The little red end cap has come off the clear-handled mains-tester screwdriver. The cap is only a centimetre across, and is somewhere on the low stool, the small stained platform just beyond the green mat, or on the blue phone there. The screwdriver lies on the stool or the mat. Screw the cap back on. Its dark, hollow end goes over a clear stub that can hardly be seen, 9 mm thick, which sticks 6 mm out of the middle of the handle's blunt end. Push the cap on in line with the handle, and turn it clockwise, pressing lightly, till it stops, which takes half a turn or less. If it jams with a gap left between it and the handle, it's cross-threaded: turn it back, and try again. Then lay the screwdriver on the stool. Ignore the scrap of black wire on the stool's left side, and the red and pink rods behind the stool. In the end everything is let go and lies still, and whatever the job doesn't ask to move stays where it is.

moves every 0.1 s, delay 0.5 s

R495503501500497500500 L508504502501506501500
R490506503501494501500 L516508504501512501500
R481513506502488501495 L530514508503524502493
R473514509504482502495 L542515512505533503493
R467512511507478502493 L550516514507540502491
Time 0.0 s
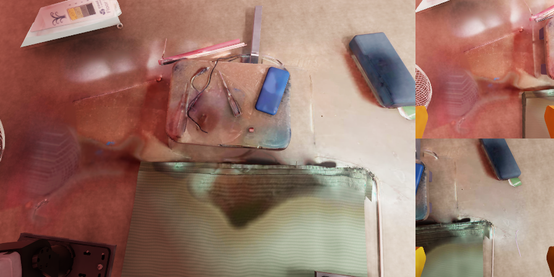C574 R589565274506588548599500489093 L413566295505589545599501489094

R465508512509477503500 L553514515509543502494
R464507512511477503494 L553515517509544501492
R463507513511476504500 L554517518509545501495
R463507513510476504494 L555519518508545501492
R463506514510476504500 L556520517507545501495
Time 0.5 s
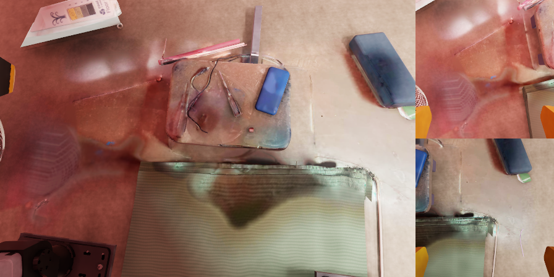C574 R584573275498590544600502500087 L423574297513590541593503464085

R462507514510476505494 L556519516507545500492
R462508513510476505500 L556519514507546500495
R462509513510475505494 L556518513507546500492
R462510513510475506500 L556516513508546499495
R462511514509475506494 L557511515509546498492
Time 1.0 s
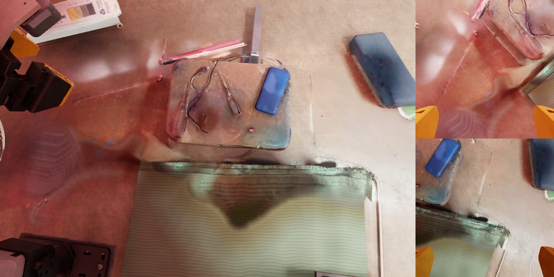C574 R572580278484588545596505526078 L442583302529589534562509422072

R462513514508475506500 L556510514509546498495
R461514514507475506494 L557511513508546498493
R461514513507475506500 L556513510506546498495
R461514512507475506494 L554515507504546499492
R461514512507475507500 L551518502502546500495
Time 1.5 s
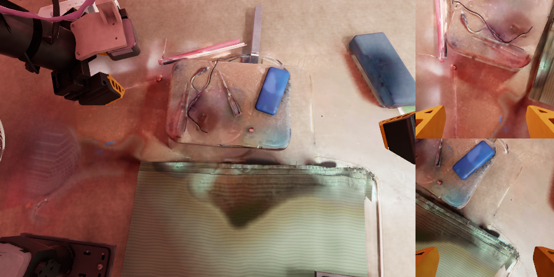C574 R560587281468584543586506551070 L461595307540590517514512402061

R461514511507475507494 L548524497501546502495
R461514510506475507500 L546531494499546502500
R465512508506478507495 L538534491498541503500
R469509506505480507500 L530535488496536503500
R475505505505484506500 L519528484495528503500
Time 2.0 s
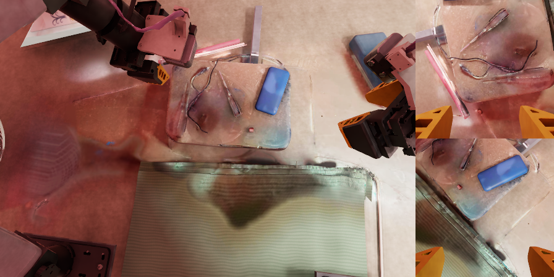C574 R548595285455582535569506572061 L483602316544590504461523411049

R478503503504486506500 L513520485495523502500
R483499502504490505500 L505511483494515502500
R487496501503493505500 L501505483493510501500
R490495500502495505500 L498503482492506502500
R491495499501495505500 L499503484493504501500
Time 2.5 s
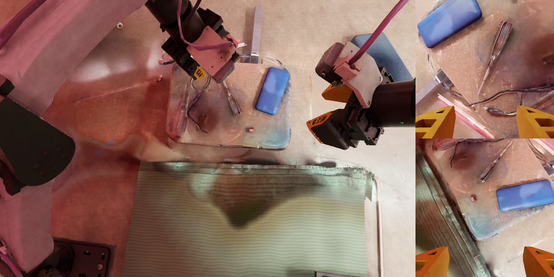C574 R538602289445579527550506586055 L499615320538592490425525439047

R491496499501495505500 L499504485493503501500
R491496499501496505500 L499506484492503501500
R493496499501497504500 L499505485492502501500
R494497500501498503500 L500505487493502501500
R496498500 L500503492496501501500
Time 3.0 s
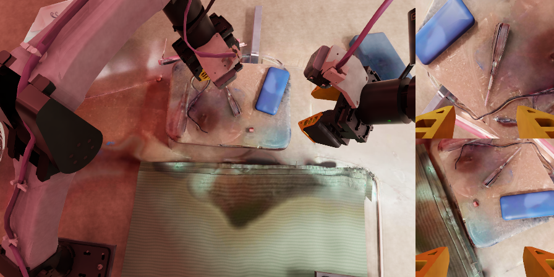C574 R536603289443578525546504589055 L501617320537592487418525448047

R498499500 L501498497
L501495500
L501495502
L500498502
L500498502
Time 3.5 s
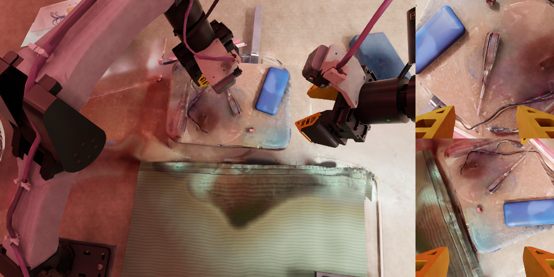C574 R534602289439576524543505590055 L500619316534592480417520448047

L500498502
L500498502
L500498501
hold
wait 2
L504507496498501500500
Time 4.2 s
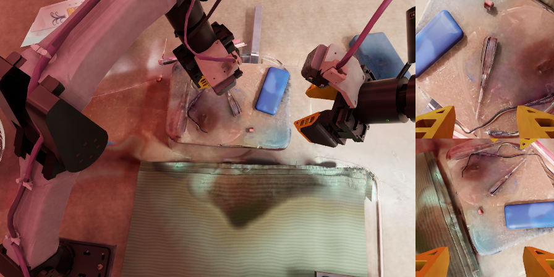C574 R533602289439575524542505590055 L501618316535592480417520449047

L509514492497502499500
L516524487495504499491
L522532483493505499491
L520526488495504498495
L517529490495503498500
L514527493495502498500
L512527494495502499500
L511526494495502499500
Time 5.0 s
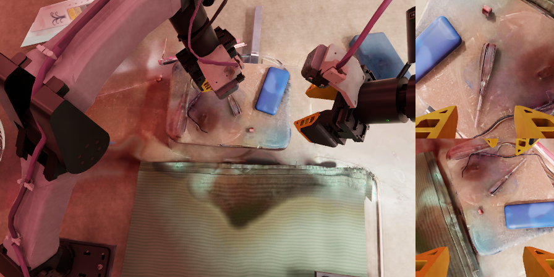C574 R533602289439575524542505590055 L504621312534591476415519450038

L509523496496502500500
L507517499
L505513501499501499500
L503513500
L502515499498500500500
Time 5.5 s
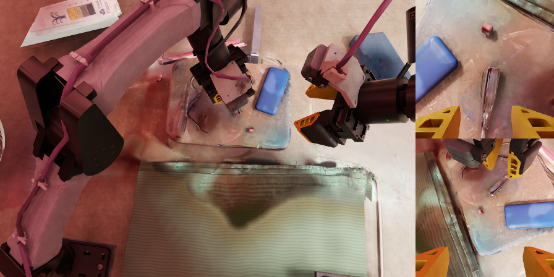C574 R533602289439575524542505590055 L508630308533589468413515452038

L502517499
L501519498497500501500
L501521497496501501500
L501519497496500501500
L501515498
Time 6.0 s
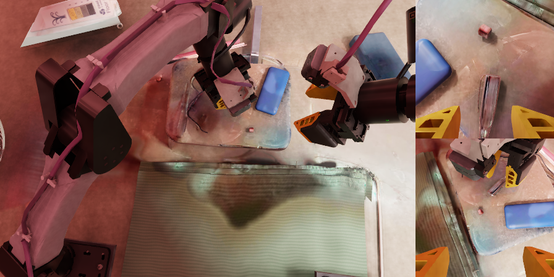C574 R534602289439575524542505590055 L509632308533589467413514453038

L502508499
L502506499
L502506499
L501506500
L501506500
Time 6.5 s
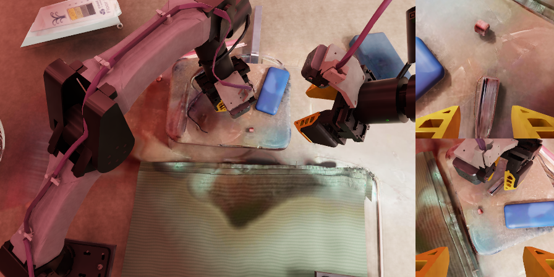C574 R534602289439575524542505590055 L509636307531588465413512452038

L501505500
L500503500
L501499501
hold
hold
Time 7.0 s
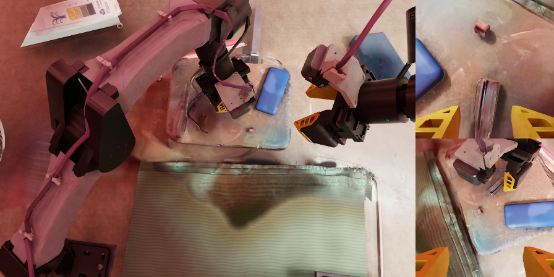C574 R534602289439575524542505590055 L509637307532588464413512452038

hold
hold
hold
hold
hold
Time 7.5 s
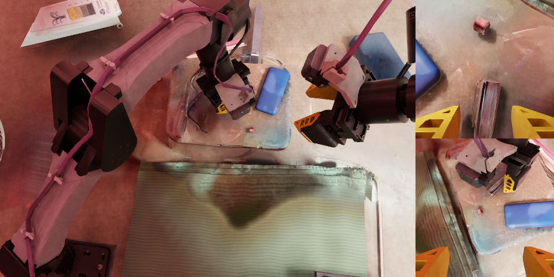C574 R534602289439575524542505590055 L509638307532588464413512452038

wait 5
L499500499500501501462
L499500499500501501462
L499501498500500501484
L498503497499500501486
L497504497499500501486
L498503499499500501486
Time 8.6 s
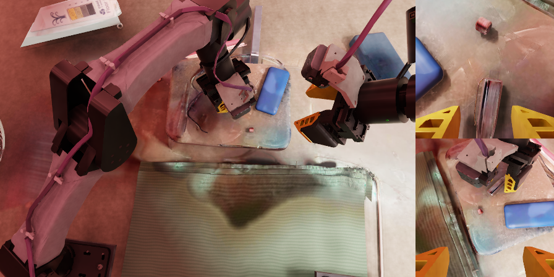C574 R534602289439575524542505590055 L509637307532588465413513452017

L500492501502500499490
L501483503504500498490
L502469504506500496490
L503456506508500494490
R494508501500495500500 L488454509505493494490
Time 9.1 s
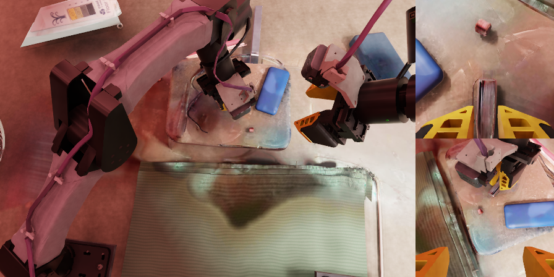C574 R534602289439575524542505590055 L509637307532588464413512452016

R488515502501491501500 L473453513502486495490
R476529505502483502491 L458457518498478496490
R467537507504476504491 L450461530497471495490
R460542508505471505490 L445466533495467496490
R458540509507469507495 L445468530494467496490
R465531510509476507500 L448467526494467496490
R472521511510482508500 L450466524494468496490
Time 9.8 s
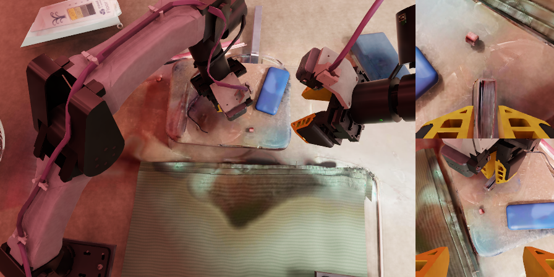C574 R531606290439576520537506593051 L503631305533587464416510447015

R480513510509490507500 L458467521495472496490
R485511508507494506500 L466469518497476496490
R490506505504496505500 L481474510498484497490
R493503501502497504500 L492477505500490497490
R496502498500497504500 L499478503502494497490
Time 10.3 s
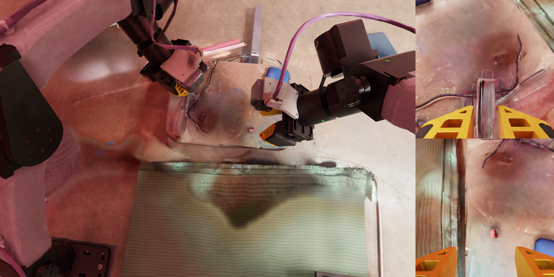C574 R519626290434575500508507599042 L479626314545583468443499418015

R496501497499498504500 L500478502502496497490
R497502496499498503500 L499479503503496497490
R497502496498498503500 L499479503503496498490
R498502496498498502500 L499480503503497498490
R498501497 L498486502502497498490
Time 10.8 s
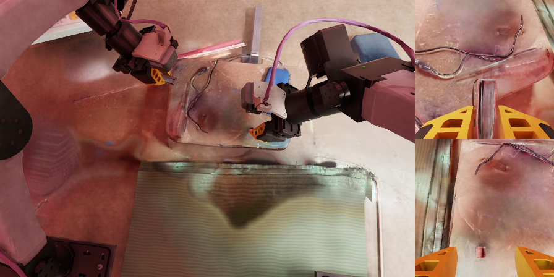C574 R516629293432574503504500600042 L471624318551582472458495410015

R499500498 L498494502
L497501501
L498504500
L500504499
L500504499
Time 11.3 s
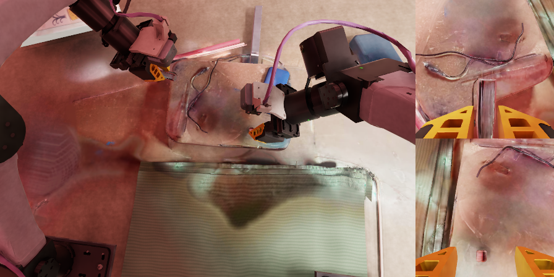C574 R515630293431572501502501600042 L471618319553581476460499409015

L500504499
L500503500
L501503500
L501503500
L501502501
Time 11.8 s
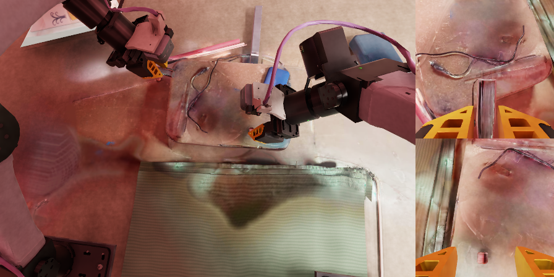C574 R515629293430572501502501600042 L471617319554581476461499408015

L501502501
L501502501
L501502501
L501502501
L501502501
L500502501
L501502501
R501502501503500501500 L501502501
R501505502505500502500 L500502501
R501511500504500501500
R501513501504500501500
R501510504505500502500
R501511503503500501500
R501512502
R501511502500500500500
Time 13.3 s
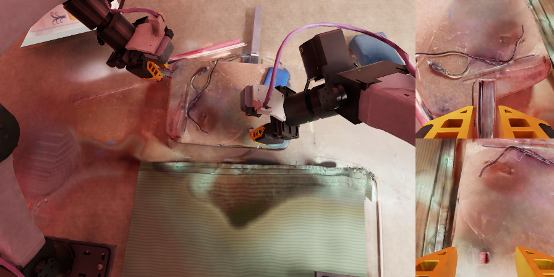C574 R515631291430572500502501600042 L470618319554581476461499408015

R502511501
R502510500499500500500
R502509500
R502509500
R502507501
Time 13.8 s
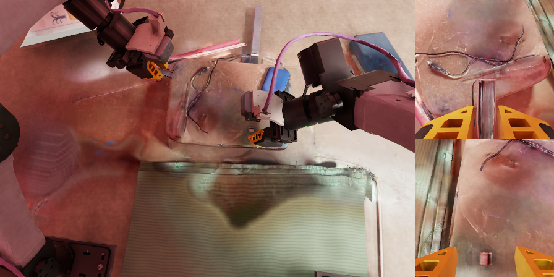C574 R515634292430571501502500600042 L470618319554581476461498408015

R501505501
R501504501
R501504501
R502504501
R502504501
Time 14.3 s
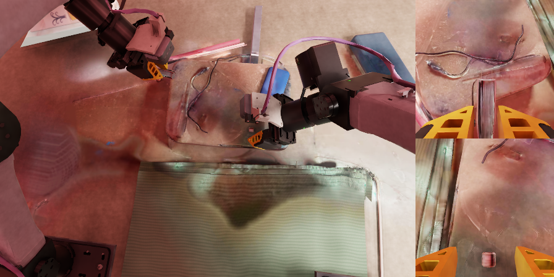C574 R515637291430572500502502600042 L470618319554581476461498408015

R501503501
R500502500
hold
hold
hold
hold
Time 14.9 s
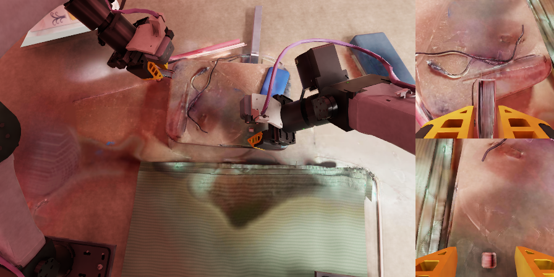C574 R515638291430572500501501600042 L471618319554581476461498408015

R500499500499500500460
R500499500499500500460
R500499500499500500481
R500499500499500500490
R500499500499500500490
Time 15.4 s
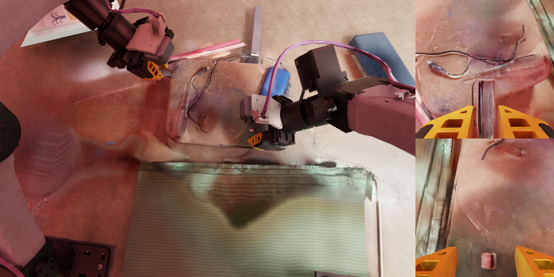C574 R515638291430572500501501600042 L471618319554581476461498408015

R500499500499500500490
R499491502502500501490
R499483505505500501490
R499479504504500495490
R500475503503499488490
R503473504503498478490
R505473502504497469490
R509479498504497463490
R515486495503498460490
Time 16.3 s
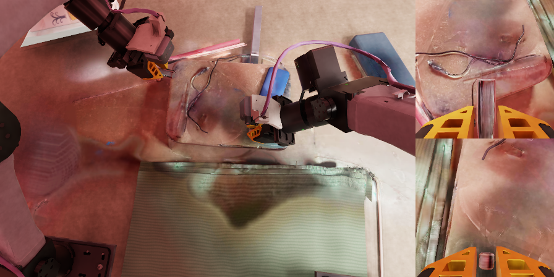C574 R515638291430571500501501600011 L471618319554581476461498408015

R520492495503499458490
R523497496503499456490
R525503496502500455490
R526507495501501454490
R528505495502501453490
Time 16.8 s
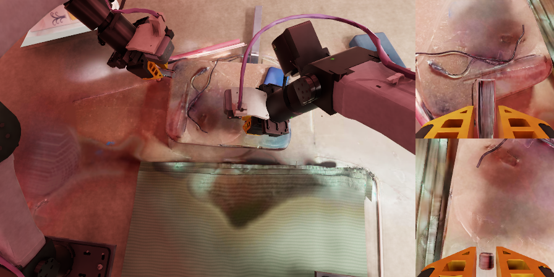C574 R512631293453588499494498600011 L471618319554581476461498408015

R528500497503501453490
R528500498504501458490
R528501498505502462490
R528504498505502467490
R525506501506502471490
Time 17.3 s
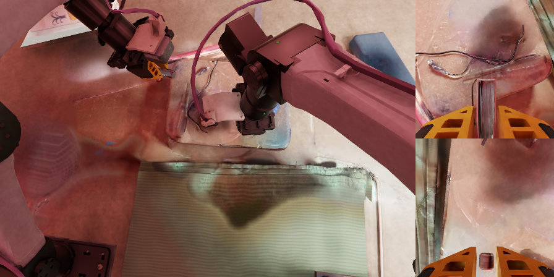C574 R513631293496600502486498599011 L471618319554581476461498408015

R521505501505501478490
R519503500504501483490
R517499500503501487490
R516498499502501489490
R514498499501500489490
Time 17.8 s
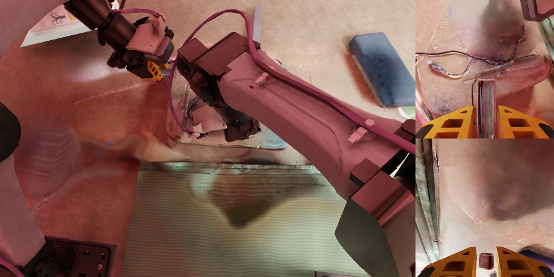C574 R515636293531595504484501599011 L471618319554581476461498408015

R514497498501500490490
R514496499501500490490
R513495499502500491490
R513495499502500491490
R513495499502500491490
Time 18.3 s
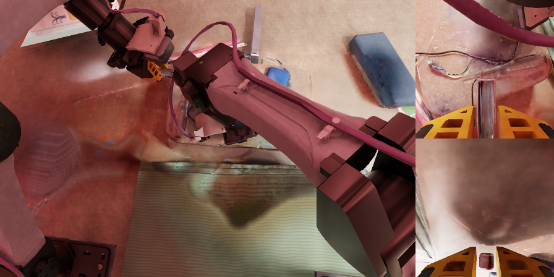C574 R517639293538592505485501599011 L471618319554581476461498408015

R512495499501500492490
R509497499501500493490
R505498499501500496490
R502498500
R499498501
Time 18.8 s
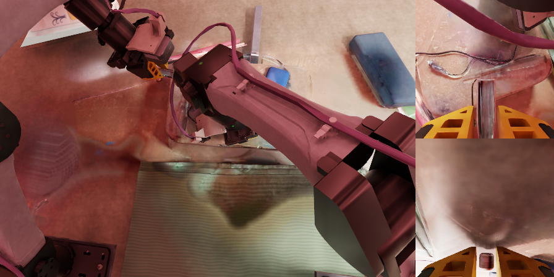C574 R518639293540591505485501599011 L471618319554581476461498408015

hold
hold
hold
hold
R499500500
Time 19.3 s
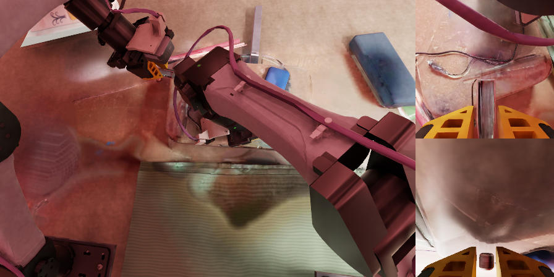C574 R521638293546589506485501599011 L471618319554581476461498408015

R499500500499500500490
R500501500499500500530
R499500500499500500530
R500502500499500500523
hold
R500502499
R500502499
R499498500499500504500
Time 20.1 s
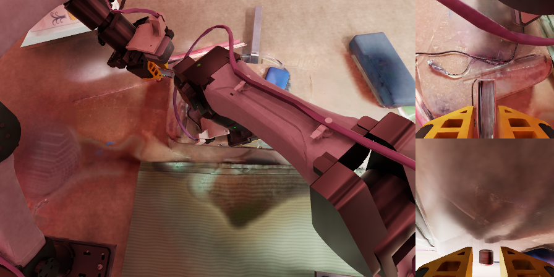C574 R521638293546589506485501599039 L471618319554581476461498408015

R499493500499500508500
R498492500498500515500
R498490501498499520500
R497487505500500526500
R493487509502500529500
R489488510503499530500
R485490510504498531500
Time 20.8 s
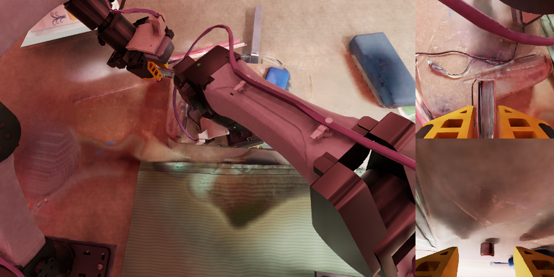C574 R521639291545589503485504599039 L471618319554581476461498408015

R484490510505497529500
R484489511505497527500
R484490512505497520500
R485493511505498515500
R488494509505498511500
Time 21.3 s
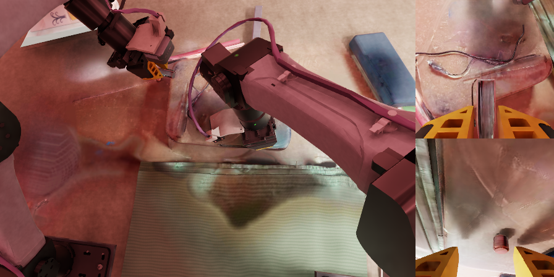C574 R523638290523597497487506599039 L471618319554581476461498408015

R490495507505498509500
R492497506504498507500
R493496506504499507500
R493496506504499507500
R493496506504499507500
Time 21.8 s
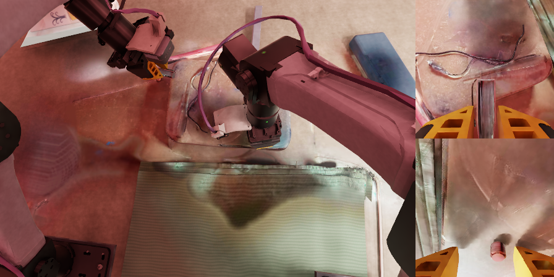C574 R522639291508600495486506599039 L471618319554581476461498408015

R493496506504499507500
R493496506504499507500
R493496506504499506500
R494496506503499505500
R494496505503499504500
R497496504503500503500
R499496503
R500496503
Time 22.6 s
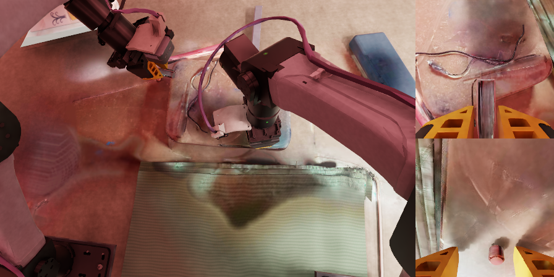C574 R521639291505600496485504599039 L471618319554581476461498408015

R500496502
R501496501
R501496501
R501497500
hold
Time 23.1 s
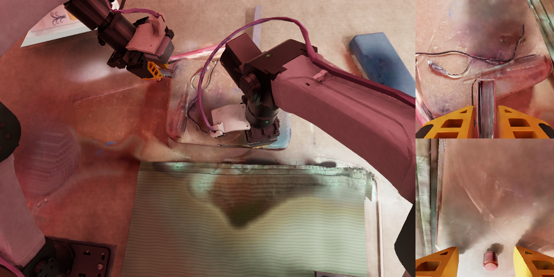C574 R520640292501600498485502599039 L471618319554581476461498408015

hold
hold
R503500501
R504500501
R504500501499501499461
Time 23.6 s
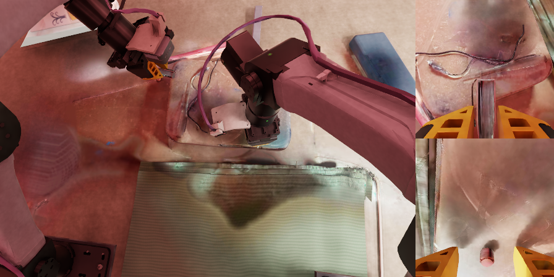C574 R520639292500600499485501599039 L471618319554581476461498408015

R503500501499501499461
R502500500499500499482
R501500499499500499490
R501500499499500499490
R501500499499500499490
R500491501502500500490
R498482503504500502490
R497469506507500504490
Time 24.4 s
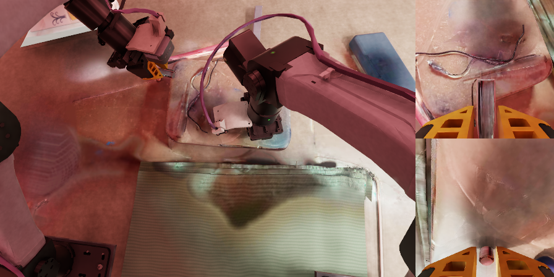C574 R520639293500600499486501599011 L471618319554581476461498408015

R496458507510500505490
R496462504515496508490 L505500496500503500490
R495471501520493510490 L510501493500505500490
R494481498525489512490 L516501489500507500490
R489485502529486514490 L519502485499509500490
R482484511534484517490 L523503482498510500490
R475480516538483519490 L523504481498510500490
R469479518539482521490 L520505480496510500490
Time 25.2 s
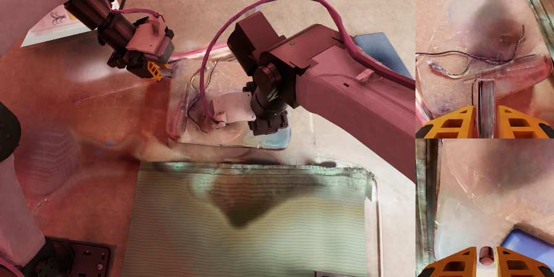C574 R520626293493599513485486598011 L471618319554581476461499408015

R466477519540482522490 L519505479496510501490
R463477520541481523490 L519505479496510501490
R461474519542481523490 L520505478496510501490
R459471519543481524490 L519504478496510501490
R458466518544481524490 L519504478495510501490
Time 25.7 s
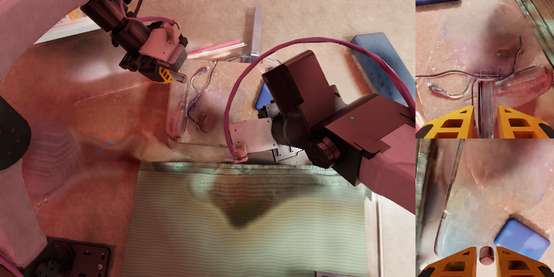C574 R522623289476589539474455586011 L478618315552581472451502413015

R458463517545481525490 L518502477495507501490
R460467513544481524490 L517501476495504501490
R465469508539483522490 L514500478495502501490
R470466505536485520490 L511499480496501501490
R478463503529489517490 L510497483496499501490
